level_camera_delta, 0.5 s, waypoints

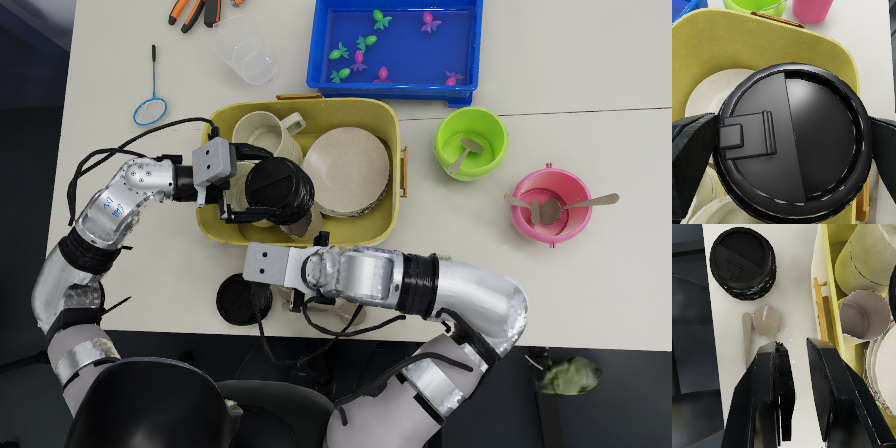R -191 680 49, -57 82 7, 12 0 99, 17. L -216 643 170, 82 56 10, 18 -9 -98, 78. Camera 874, -18 97 16, 98 18 0

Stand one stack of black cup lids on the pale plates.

R500500500500500500501 L570562558502461508482
